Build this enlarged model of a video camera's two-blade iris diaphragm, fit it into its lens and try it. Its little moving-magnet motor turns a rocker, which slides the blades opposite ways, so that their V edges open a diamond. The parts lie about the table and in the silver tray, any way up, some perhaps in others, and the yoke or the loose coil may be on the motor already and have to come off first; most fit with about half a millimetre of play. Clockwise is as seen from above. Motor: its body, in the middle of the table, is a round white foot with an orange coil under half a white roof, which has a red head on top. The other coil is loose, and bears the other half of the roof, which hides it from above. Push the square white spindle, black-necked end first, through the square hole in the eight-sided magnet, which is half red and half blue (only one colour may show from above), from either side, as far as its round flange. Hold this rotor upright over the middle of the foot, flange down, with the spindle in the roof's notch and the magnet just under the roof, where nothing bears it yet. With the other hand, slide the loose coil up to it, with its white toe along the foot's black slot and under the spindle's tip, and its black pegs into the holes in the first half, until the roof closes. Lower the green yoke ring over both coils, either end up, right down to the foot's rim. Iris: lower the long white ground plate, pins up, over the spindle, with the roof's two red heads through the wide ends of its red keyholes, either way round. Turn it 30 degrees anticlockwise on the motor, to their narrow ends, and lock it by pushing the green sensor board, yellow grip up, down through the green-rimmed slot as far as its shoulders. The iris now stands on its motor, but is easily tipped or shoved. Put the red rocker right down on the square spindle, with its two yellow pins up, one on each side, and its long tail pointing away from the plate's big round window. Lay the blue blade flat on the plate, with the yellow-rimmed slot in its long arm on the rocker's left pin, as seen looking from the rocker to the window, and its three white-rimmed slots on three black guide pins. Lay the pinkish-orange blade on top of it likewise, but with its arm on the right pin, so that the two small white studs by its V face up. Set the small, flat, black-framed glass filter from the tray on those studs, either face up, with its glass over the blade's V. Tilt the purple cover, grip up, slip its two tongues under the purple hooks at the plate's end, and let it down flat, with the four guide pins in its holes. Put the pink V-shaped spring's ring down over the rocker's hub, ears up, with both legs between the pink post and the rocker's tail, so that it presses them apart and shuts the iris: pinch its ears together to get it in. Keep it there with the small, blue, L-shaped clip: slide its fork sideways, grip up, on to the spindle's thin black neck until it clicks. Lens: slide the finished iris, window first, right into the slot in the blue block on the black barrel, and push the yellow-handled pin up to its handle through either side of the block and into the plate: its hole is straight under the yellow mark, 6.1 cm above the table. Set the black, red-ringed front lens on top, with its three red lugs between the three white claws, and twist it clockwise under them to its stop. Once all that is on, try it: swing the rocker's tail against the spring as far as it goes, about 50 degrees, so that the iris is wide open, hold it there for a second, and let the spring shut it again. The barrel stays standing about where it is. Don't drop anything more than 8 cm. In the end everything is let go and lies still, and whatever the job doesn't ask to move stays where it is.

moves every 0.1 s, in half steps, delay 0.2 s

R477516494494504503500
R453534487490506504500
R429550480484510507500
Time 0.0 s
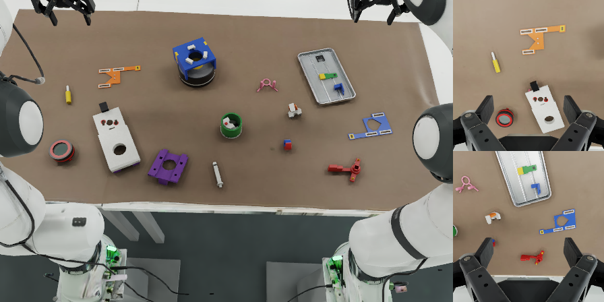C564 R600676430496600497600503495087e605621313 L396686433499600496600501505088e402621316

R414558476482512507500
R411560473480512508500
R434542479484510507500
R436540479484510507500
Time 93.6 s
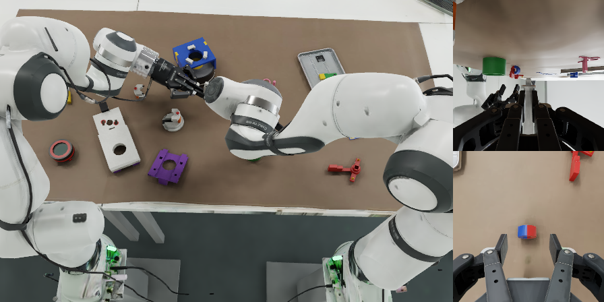C564 R549742378561579508511501401056e586622309 L486735414588539473530501596011e403634342

R499522504499504487500
R504520504499504487500
R507522504499504487500
R506522503499504487500
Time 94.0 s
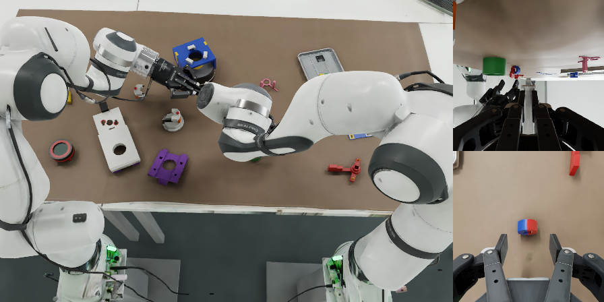C564 R548745378565576508509502400056e582624313 L486735414588539473530501596011e403634342

R506522503499504487500
R503516503497502489500
R500512503496502490500
R500506503497502492500
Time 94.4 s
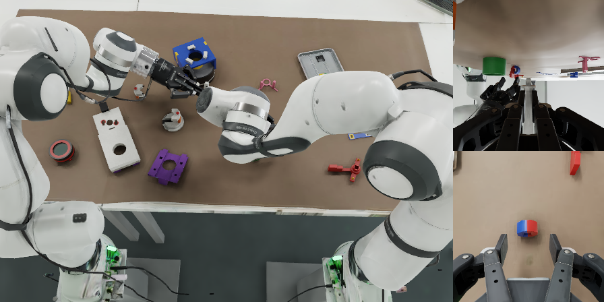C564 R549748378567574508508503400056e580625315 L486735414588539473530501596011e403634342

R500504503496502493500
R500504503496502493500
R501504501496502493500
R500506503497500494500
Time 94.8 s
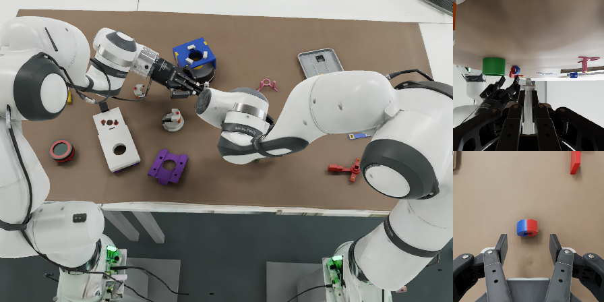C564 R549748378568573508508503400056e579626316 L486736414588539473529501596011e403634342

R497506503
R499504501
hold
hold
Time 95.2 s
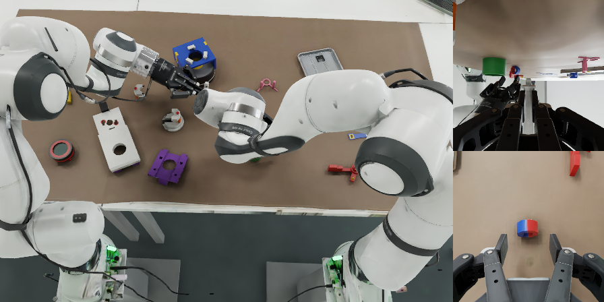C564 R549749378570571507507502400056e578627317 L486736414588539473529501596011e403634342

R504498501
R504498501
R503498500
hold
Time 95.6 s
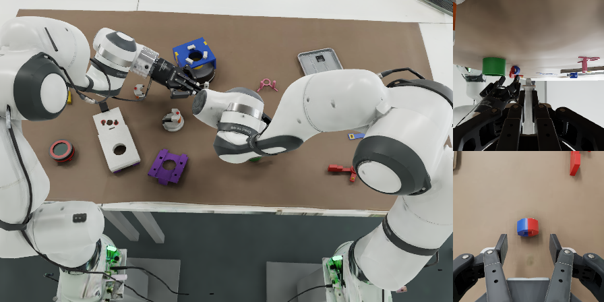C564 R549749378570571506507502400056e577628318 L486736414588539473529501596011e403634342

hold
R513508499
R523518500
R525522500
R527526499
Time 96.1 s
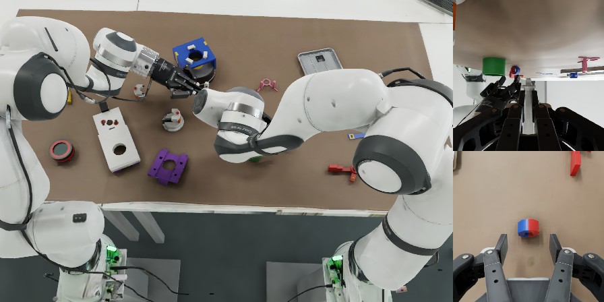C564 R549749379570571506507502400056e578628318 L486736414588539473529501596011e403634342

R524528499
R521528499
R516524499
R516522499
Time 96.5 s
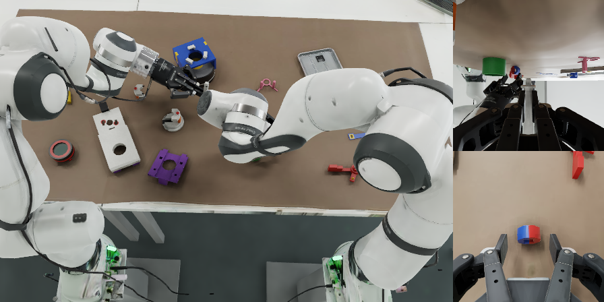C564 R552752379571571506507501400056e578628318 L486736414588539473529501596011e403634342

R516522499
R517524500
R517524500
R514520500
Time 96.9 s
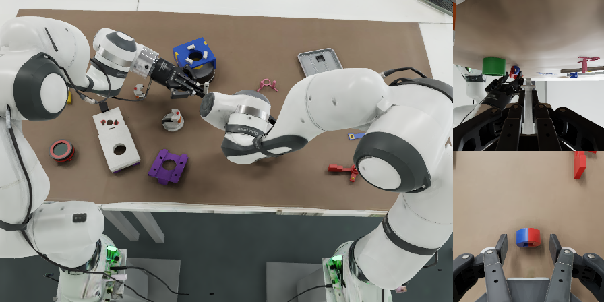C564 R554753379571571506508501400056e578628319 L486736414588539473529501596011e403634342

R510518499e496498490
R506514500e496498490
R504512499
R500512494
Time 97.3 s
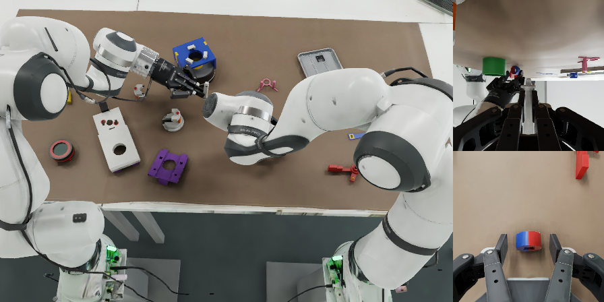C564 R556755379570571506507501400056e578628319 L486736414588539473529501596011e403634342

R500512492
R501510493
R501506493
R501502496
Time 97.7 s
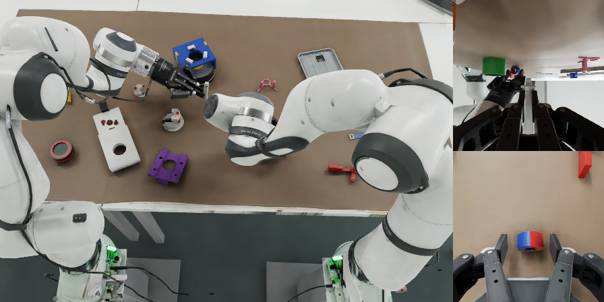C564 R556756380570571507508502400056e578628318 L486736414588539473529501596011e403634342

hold
hold
R499498496
R499498496
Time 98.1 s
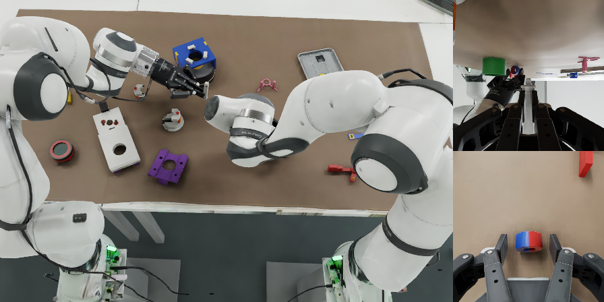C564 R556756379570571507508502400056e578628318 L486736414588539473529501596011e403634342

R497498497
R499496499
hold
hold
hold
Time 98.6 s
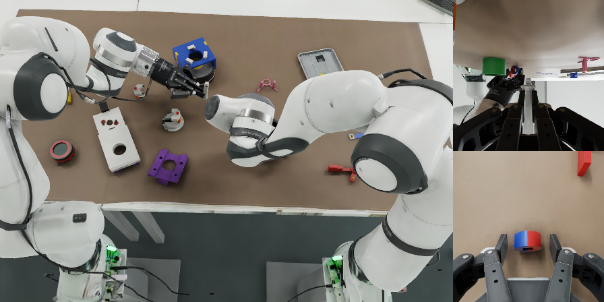C564 R556756379570571507508502400056e578628318 L486736414588539473529501596011e403634342

R500496500500498500460
R500498500500498500460
R500498500500498500460
R501500499500498500462
R501500499500498500467
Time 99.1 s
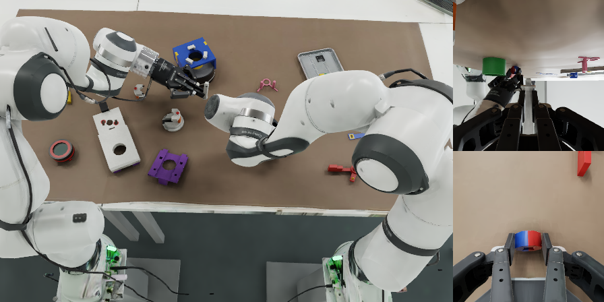C564 R556756379569572507507502400035e578627318 L486736414588539473529501596011e403634342

R501500499500498500467
R501500499500498500467
hold
hold
hold
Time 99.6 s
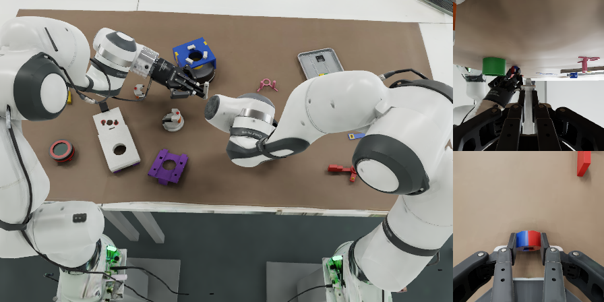C564 R556756379569572507508502400032e578627317 L486736414588539473529501596011e403634342

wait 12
R500484503
R500466503501500501490
R487446510504500516490
R476428513510502530490
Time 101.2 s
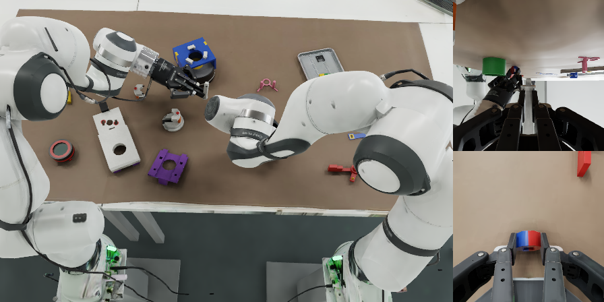C564 R556756379569572508508502400032e579627317 L486736414588539473529501596011e403634342

R460424520513504541490
R453428518513506550490
R446436517510508552490
R442446518508508554490
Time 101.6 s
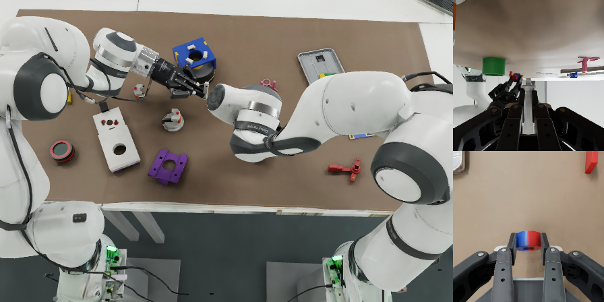C564 R550747383559579513509510401032e584623311 L486736414588539473529501596011e403634342

R439452521508508554490
R438456525507510552490
R436458527506510554490
R435458528504510552490
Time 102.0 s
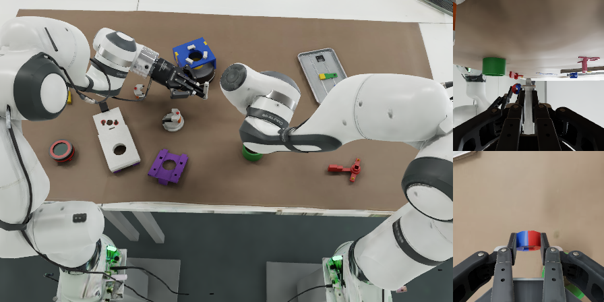C564 R541738388536591519504519402032e593619303 L486736414588539473529501596011e403634342

R435456531503510554490
R433456532503510554490
R433456532503510554490
R435456534500508554490
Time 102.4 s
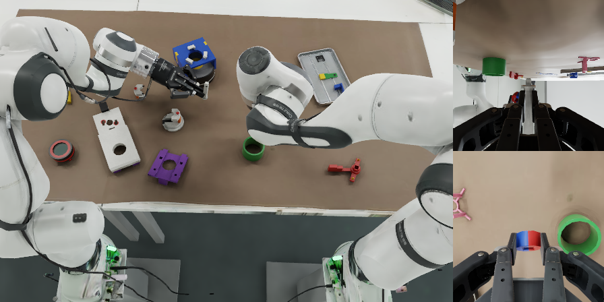C564 R530731393512597522495523403032e597618300 L486736414588539473529501596011e403634342

R433456535500508554490
R433456535500508554490
R431456535498510552490
R426458534497508554490
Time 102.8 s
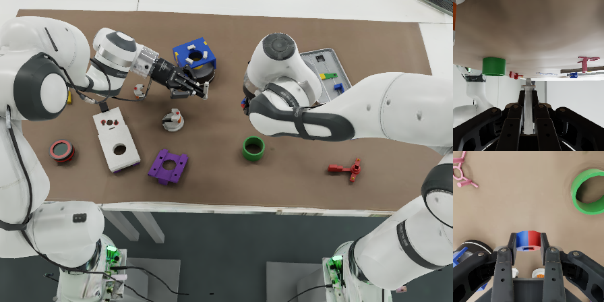C564 R519725398485596524486522404032e599618299 L486736414588539473529501596011e403634342

R422460535496508552490
R421464539496506552490
R418470545494506551490
R416476552494506548490
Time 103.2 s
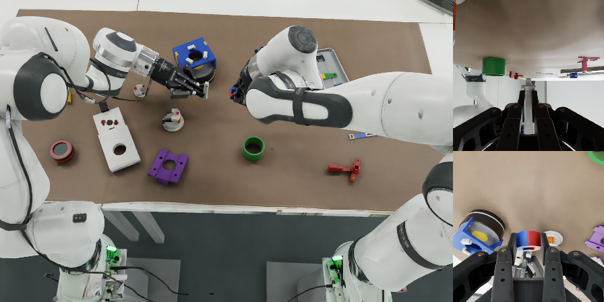C564 R509717402460588525478517404032e599618300 L486736414588539473529501596011e403634342

R431486549496506535490
R432494551497506531490
R433498546497504528490
R435500545496504527490
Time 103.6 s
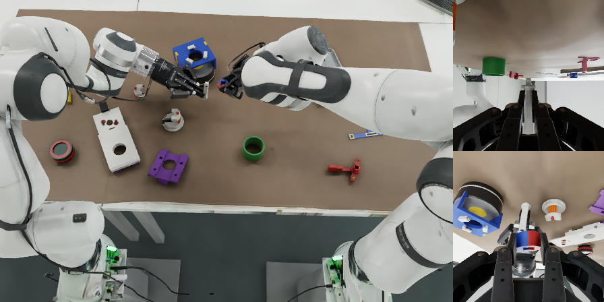C564 R501713406441577524473509404032e597619302 L486736414588539473529501596011e403634342

R440500542496504524490
R450500535496502518490
R456506530496500516490
R460510525494500517490
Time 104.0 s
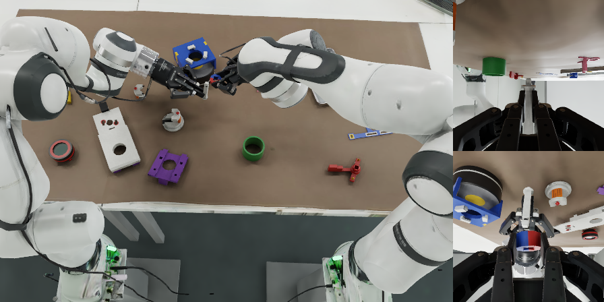C564 R495712409433570525471506405032e594620305 L486736414588539473529501596011e403634342

R463514523496500518490
R463516523496500518490
R465516524496500518490
R465514524494500517490
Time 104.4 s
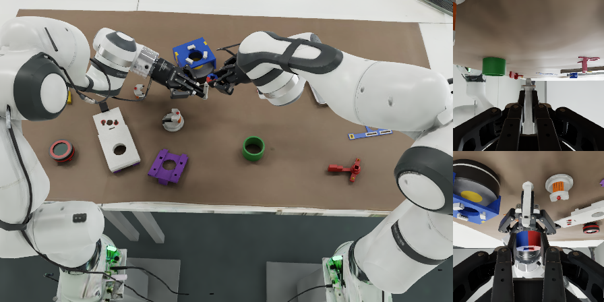C564 R493714410429566524470503405032e591620307 L486736414588539473529501596011e403634342

R469508525496500513490
R472504525496500510490
R473498524497500508490
R476498521497500508490
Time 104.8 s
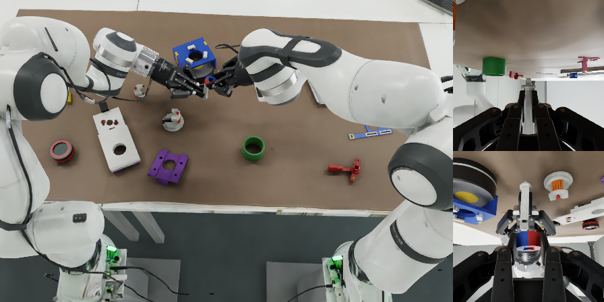C564 R492716411427564524470501404032e590621309 L486736414588539473529501596011e403634342

R476498521497500508490
R477500520497500508490
R480502520499500507490
R487504516
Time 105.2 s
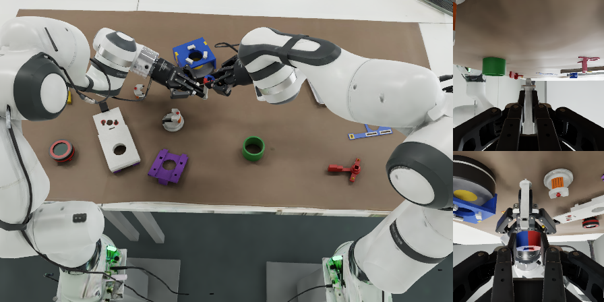C564 R490715411425563523471500404032e589621310 L486736414588539473529501596011e403634342

R491504508
R497500503
R500496497
R503494494
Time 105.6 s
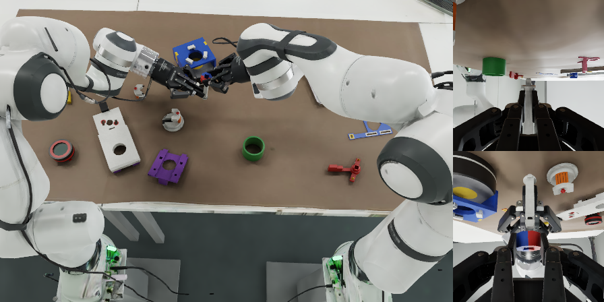C564 R488716414424561523470499404032e587623312 L486736414588539473529501596011e403634342

R503494494
R503496494
R503496494
R503496494
R503496494
R503496494
R503496494
R504500493
R506504492
R507508490499500501490
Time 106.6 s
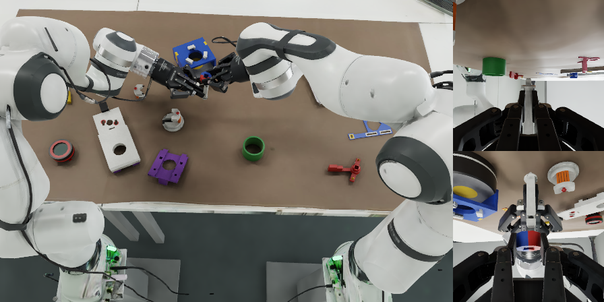C564 R488716414424561523470499404032e587623312 L486736414588539473529501596011e403634342

R509512489
R510510490
R509508492
R507506493
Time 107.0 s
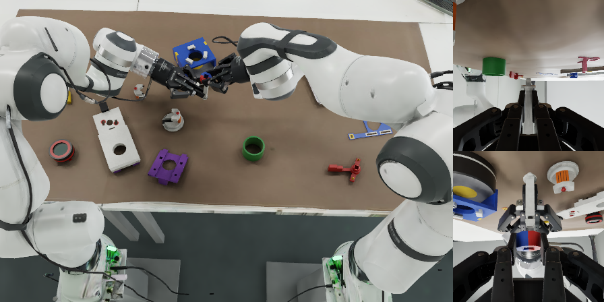C564 R488716414423560523470499405032e587623312 L486736414588539473529501596011e403634342

R507504493
R507504493
R507504493
R506502494
R506500497
hold
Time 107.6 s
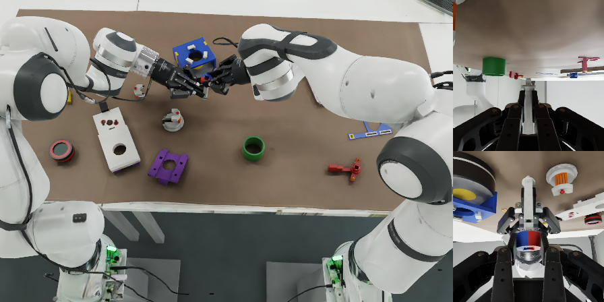C564 R489717413424560523470499405032e587623312 L486736414588539473529501596011e403634342

hold
hold
hold
hold
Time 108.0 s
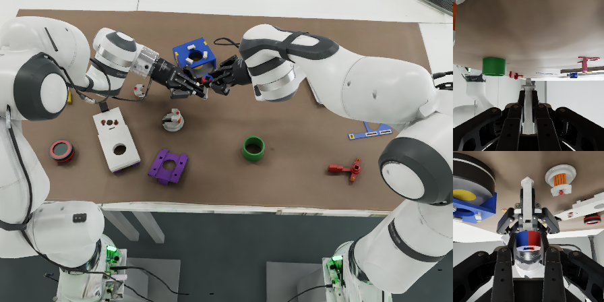C564 R489717413423560523470498405032e588622311 L486736414588539473529501596011e403634342

R499506501
R499508501499500501490
R499512501
R499514501
R497514503
R496516504
R494516506
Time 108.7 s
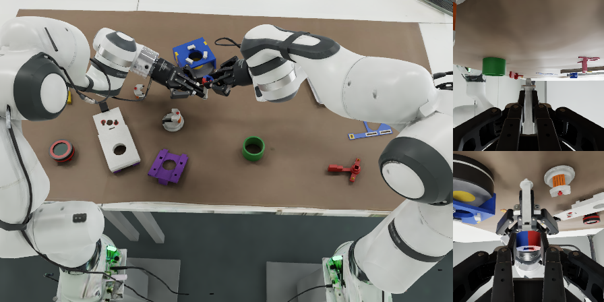C564 R490718412423560522471498404032e588622311 L486736414588539473529501596011e403634342

R493518507
R493520507
R493522507
R491524508
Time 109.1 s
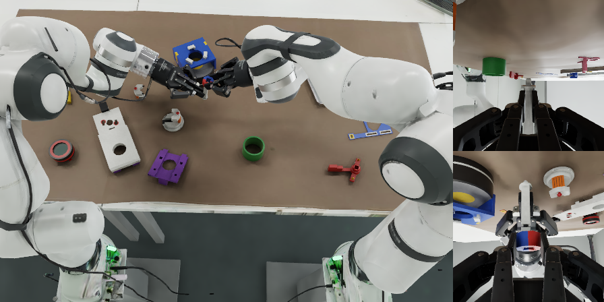C564 R490718412423559522471498404032e588622311 L486736414588539473529501596011e403634342

R490524510
R490524510
R490524510
R490524510
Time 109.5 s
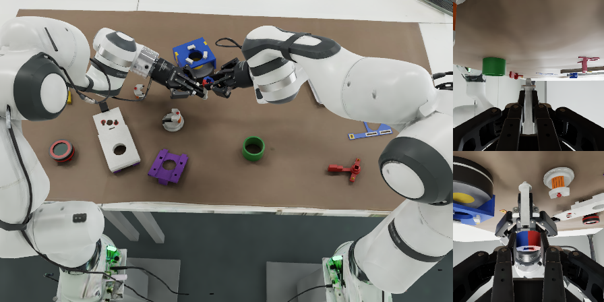C564 R490719412422559522471498404032e588622311 L486736414588539473529501596011e403634342

R490524510
R490524510
R491524511
R493520510
R493518510 L504494499
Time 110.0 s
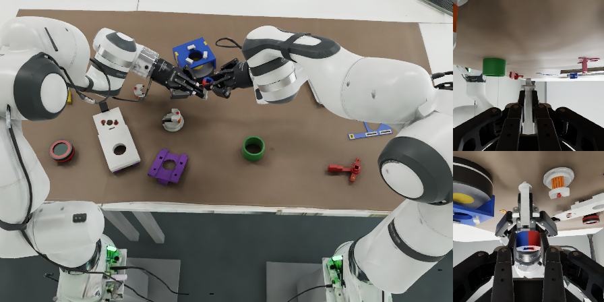C564 R490719412422559522471497404032e587622312 L486736414588539473529501596011e403634342

R496514507 L506490497
R497512506 L509488494
R500510503 L507488496
L501492501
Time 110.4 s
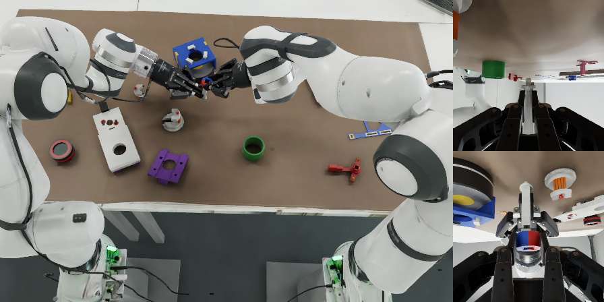C564 R489721413423559522471497404032e586623313 L486737414588540473529501596011e403634343

R499482504 L496498504
R499472501 L494502503
R500472500 L494504503
R500476500 L496506499
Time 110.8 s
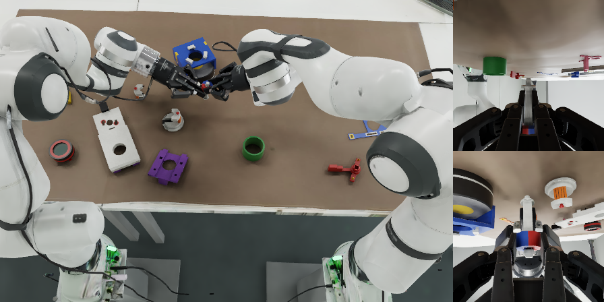C564 R489725413424561521471497404032e584624315 L487735414588539472530500595011e403634342

R501478499 L497506497
R503484497 L500506497
R504490496 L501506496
R504498496 L501506496
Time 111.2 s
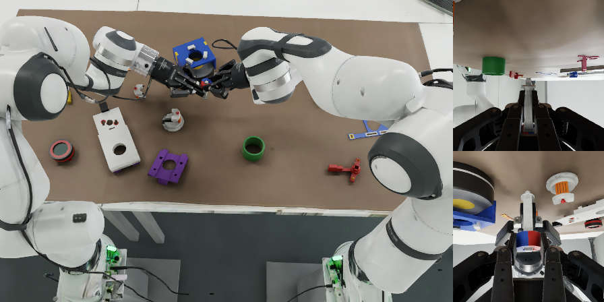C564 R488722414423560522471498404032e585624314 L486735414588539473530500595011e403633342

R504502493 L503506494
R504504496 L503506494
R504502496 L503506497
R504502499 L503504500
